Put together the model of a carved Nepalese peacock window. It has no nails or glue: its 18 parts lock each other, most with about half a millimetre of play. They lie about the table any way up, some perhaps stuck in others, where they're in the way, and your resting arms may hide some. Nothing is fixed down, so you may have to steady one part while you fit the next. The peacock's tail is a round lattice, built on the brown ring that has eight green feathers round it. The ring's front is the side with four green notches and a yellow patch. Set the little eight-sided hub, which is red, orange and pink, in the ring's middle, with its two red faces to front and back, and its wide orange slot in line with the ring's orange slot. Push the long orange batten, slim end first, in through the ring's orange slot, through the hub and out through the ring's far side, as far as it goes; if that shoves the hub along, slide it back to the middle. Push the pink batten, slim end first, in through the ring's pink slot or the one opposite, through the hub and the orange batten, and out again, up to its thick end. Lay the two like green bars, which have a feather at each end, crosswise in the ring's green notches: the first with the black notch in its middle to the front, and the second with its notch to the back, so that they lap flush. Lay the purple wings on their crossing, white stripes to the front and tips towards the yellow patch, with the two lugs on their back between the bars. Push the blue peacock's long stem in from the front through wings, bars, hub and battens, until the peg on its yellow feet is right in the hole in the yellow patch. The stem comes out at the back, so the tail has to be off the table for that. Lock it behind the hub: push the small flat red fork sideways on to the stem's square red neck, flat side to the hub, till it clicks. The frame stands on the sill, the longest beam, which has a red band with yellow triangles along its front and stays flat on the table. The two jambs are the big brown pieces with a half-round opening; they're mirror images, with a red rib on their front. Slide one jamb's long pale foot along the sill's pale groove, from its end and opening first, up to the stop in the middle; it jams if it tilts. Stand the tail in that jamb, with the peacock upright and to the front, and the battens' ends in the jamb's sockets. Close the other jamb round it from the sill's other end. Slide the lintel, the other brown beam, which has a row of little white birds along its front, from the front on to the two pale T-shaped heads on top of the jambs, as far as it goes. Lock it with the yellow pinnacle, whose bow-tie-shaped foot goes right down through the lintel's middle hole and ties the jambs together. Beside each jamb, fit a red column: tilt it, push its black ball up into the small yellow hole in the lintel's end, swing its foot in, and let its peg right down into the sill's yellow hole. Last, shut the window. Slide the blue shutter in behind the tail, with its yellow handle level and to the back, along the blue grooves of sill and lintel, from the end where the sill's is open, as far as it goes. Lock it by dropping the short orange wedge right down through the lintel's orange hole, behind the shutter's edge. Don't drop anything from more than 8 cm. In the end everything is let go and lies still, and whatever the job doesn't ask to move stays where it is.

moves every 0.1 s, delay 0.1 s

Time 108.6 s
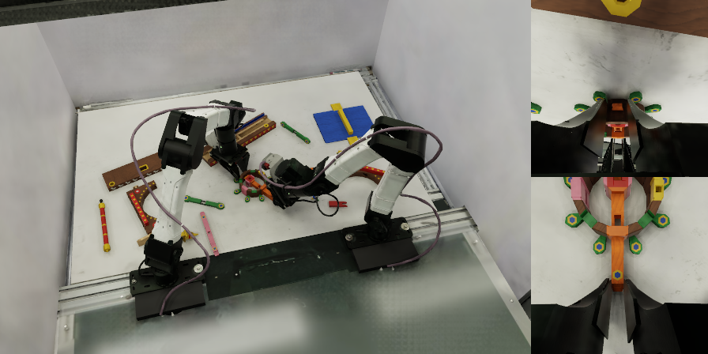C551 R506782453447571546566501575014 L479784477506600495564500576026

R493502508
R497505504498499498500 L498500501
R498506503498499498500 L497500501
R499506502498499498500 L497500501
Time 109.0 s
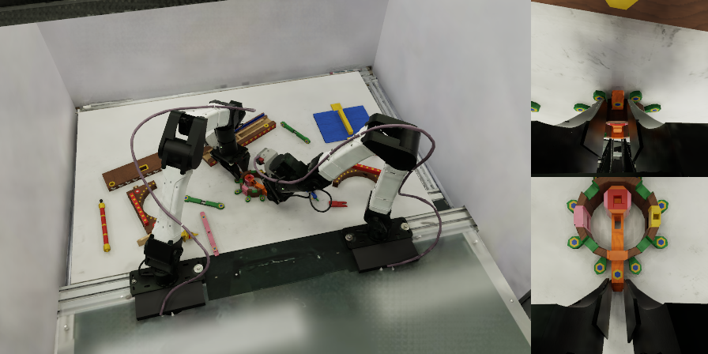C551 R503781456447570547567501574014 L479784477507600495564499576026

R499506503498499498500 L498500501
R497504504
R498504504
R499502503
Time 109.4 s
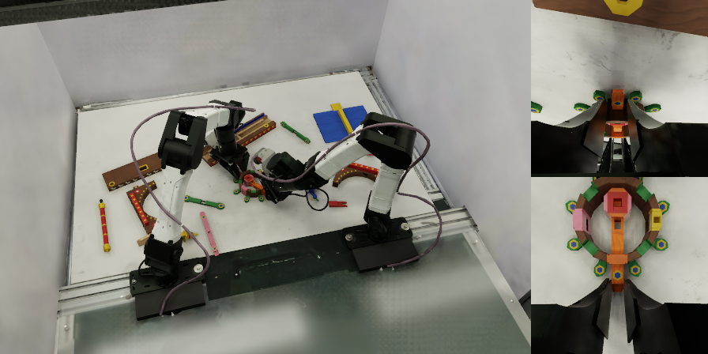C551 R501782457447572546567501575014 L478784477505600496564500577026

R500501502 L502500499
R501501502 L502500499
R501501502 L502500499
R501501502 L502500499
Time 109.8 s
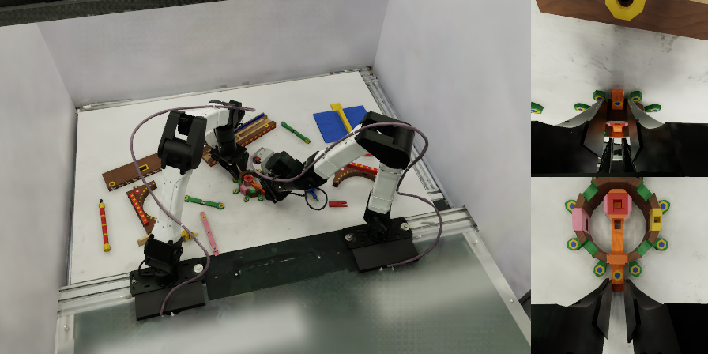C551 R501782457448572545566501575014 L477784478505600496564500577026

R501501502 L502500499
L502500499
L502500499
L502500499
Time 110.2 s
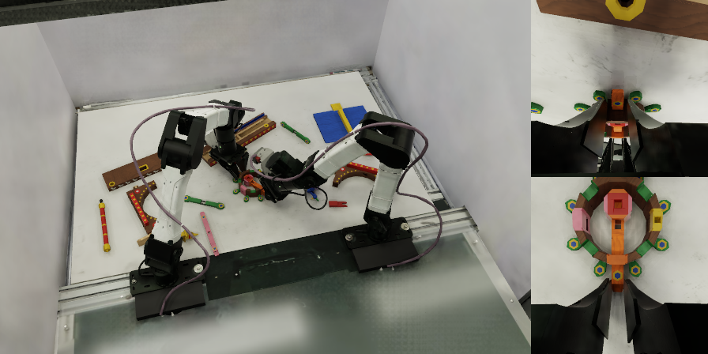C551 R501782457447572545566502575014 L477784478505600496564500577026

L502500499
L502500499
L502500499
L502500499
R501501501500500500518 L502500499
R501501501500500500518 L502500499
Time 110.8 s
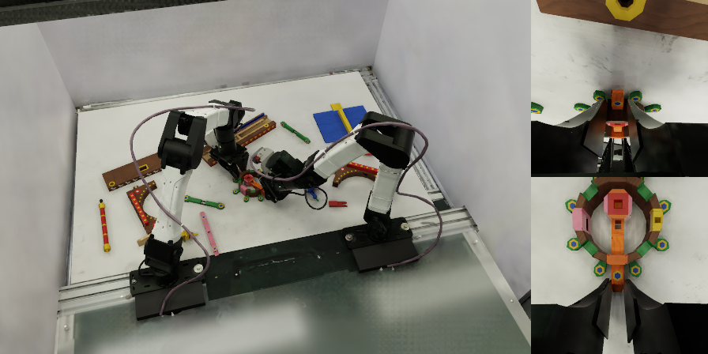C551 R501782457447572545566502575016 L478784478505600496564500577026

R502501500500500499514
R503503496 L498501502
R504503496 L498502502
R504503496 L498502502
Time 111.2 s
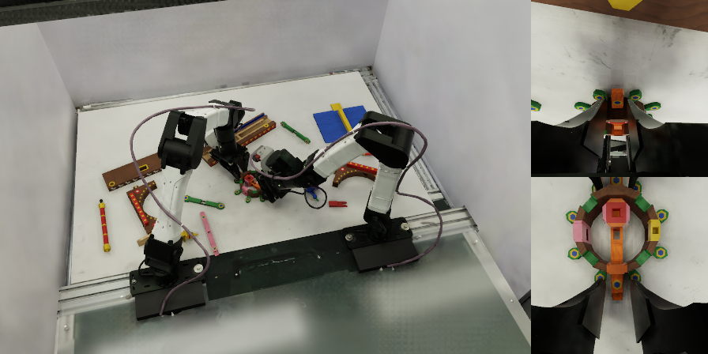C551 R500782459447571545566502575031 L479784477507600495564499577026

R504503496 L498501502
R504503496 L498501502
R504503497 L498501502
R504503497 L498501502
R504503498 L498501502
R504503498 L498501502
R504503498 L498501502
R504503498 L498501501
R503503497 L498501501
R503503498 L498501501
